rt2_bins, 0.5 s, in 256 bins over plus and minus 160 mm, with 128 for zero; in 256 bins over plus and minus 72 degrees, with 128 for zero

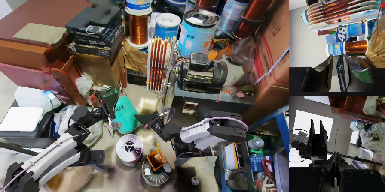R 150 1 689, 77 63 8, 19 -10 -98, 1. L 228 100 768, 50 -87 5, 21 7 -97, 24. Camera -195 -12 1396, 55 -4 -83, -7 -100 0

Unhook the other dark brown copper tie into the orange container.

0 100 131 82 95 126 145 255 128 128 128 128 128 128 185
